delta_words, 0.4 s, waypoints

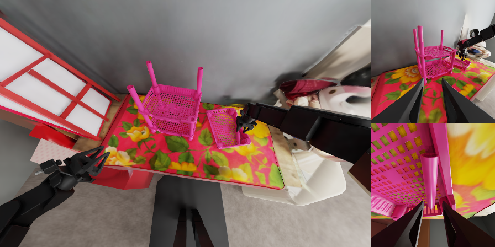R 360 609 305, -5 94 -32, 99 0 -17, 38. L -310 391 109, 61 5 79, 79 0 -61, 36. Base. Camera 671, 0 86 51, 100 0 0

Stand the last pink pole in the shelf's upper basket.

R right 1 down 25 near 1 tipaway 0 open 2 L right 0 close 1 B500500500
